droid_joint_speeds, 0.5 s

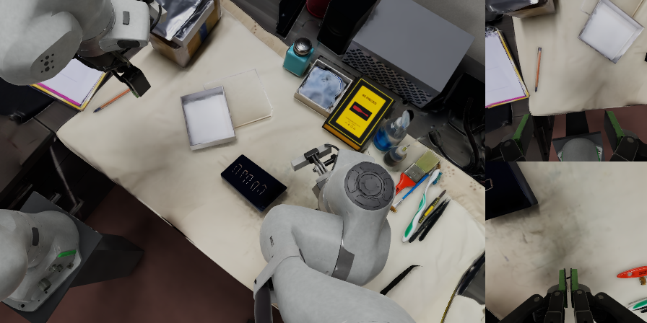R joints 10 -4 5 -157 -3 154 -43, 382 -199 80, 1 -1 -100, 88 -48 2, 8. L joints -8 -29 3 -152 1 122 5, 371 268 242, 0 0 -100, -18 -98 0, 87. Camera 212 -93 997, 18 11 -98, 52 -85 0

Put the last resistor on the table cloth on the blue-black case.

[0.08, 0.18, 0.30, 0.17, -0.01, 0.00, 2.03, 0.94, 0.00, 0.00, 0.00, 0.00, 0.00, 0.00, 0.00, 0.00]
